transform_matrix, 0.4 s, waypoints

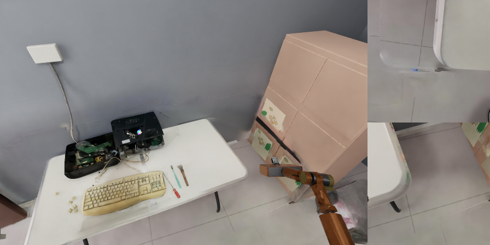R 699 -443 173, 67 -1 -74, 1 -100 2, 84. L 346 739 187, 28 13 -95, 42 -91 0, 84. Base. Head 0 41. Camera 164 2 960, 75 1 -67, 1 -100 0
right matrix: 0.742 0.006 0.670 0.699 0.019 -1.000 -0.013 -0.443 0.670 0.022 -0.742 0.173; gripper: 0.084
left matrix: 0.865 0.417 0.280 0.346 0.396 -0.909 0.130 0.739 0.309 -0.002 -0.951 0.187; gripper: 0.084
base: 0.000 0.000 0.000
head: 0.000 0.724

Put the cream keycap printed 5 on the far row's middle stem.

right matrix: 0.742 0.007 0.670 0.699 0.022 -1.000 -0.014 -0.444 0.670 0.025 -0.742 0.174
left matrix: 0.862 0.419 0.285 0.347 0.397 -0.908 0.134 0.740 0.315 -0.002 -0.949 0.187
base: 0.019 -0.004 -0.012
